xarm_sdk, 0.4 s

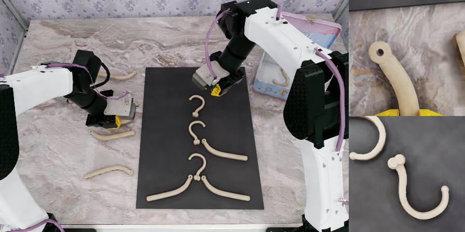R 391 -91 86, -23 38 -90, 75 66 9, 20. L 327 183 18, -2 -37 -93, -100 8 -1, 11. Camera 1 -1 704, 44 2 -90, 0 -100 -2
right.set_servo_cartesian([391.1, -91.4, 86.0, 174.1, -25.7, 133.9])
right.set_gripper_position(184)
left.set_servo_cartesian([327.4, 183.3, 17.8, -179.5, -21.7, -94.8])
left.set_gripper_position(105)

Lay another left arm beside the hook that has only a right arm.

right.set_servo_cartesian([407.4, -150.8, 107.9, 171.5, -17.8, 116.2])
right.set_gripper_position(186)
left.set_servo_cartesian([329.4, 181.3, 26.6, -178.3, -21.7, -95.0])
left.set_gripper_position(0)
